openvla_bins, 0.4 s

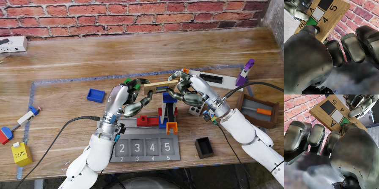R 83 -26 911, -100 3 1, 3 98 -17, 5, tips 5 -153 240, 4 -164 240, 12 -136 156, 36 -137 149, 50 -146 133. L 31 -18 909, 93 -24 29, -30 -94 16, 5, tips -35 163 223, -36 178 222, -16 150 130, 6 152 125, 21 164 111. Camera 1134, 0 -50 -87

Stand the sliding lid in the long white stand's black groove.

128 128 129 128 128 128 0 128 128 128 128 128 128 128 128 128 128 128 128 128 128 128 128 128 128 128 128 128 85 124 120 132 125 136 131 128 128 128 128 128 128 128 128 128
